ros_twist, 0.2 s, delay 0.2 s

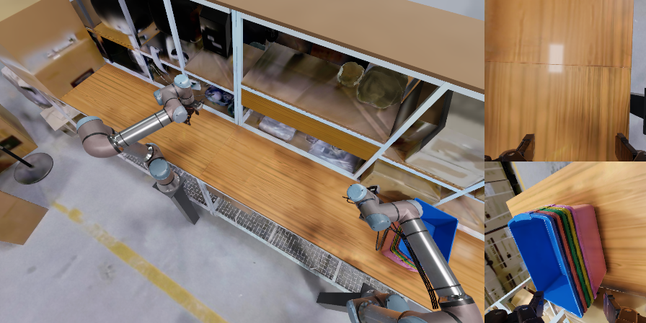R 343 -496 352, 30 -70 -65, 33 72 -62, 68. L 346 680 322, 0 0 -100, -100 -4 0, 88. Camera -303 -58 1479, 41 25 -88, 51 -86 0

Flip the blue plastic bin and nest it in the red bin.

right_twist: {linear: {x: -0.006, y: 0.012, z: 0.006}, angular: {x: -0.03, y: -0.04, z: 0.01}}
right_gripper: {position: 0.069}
left_twist: {linear: {x: 0.000, y: 0.000, z: 0.000}, angular: {x: 0.00, y: 0.00, z: 0.00}}
left_gripper: {position: 0.088}
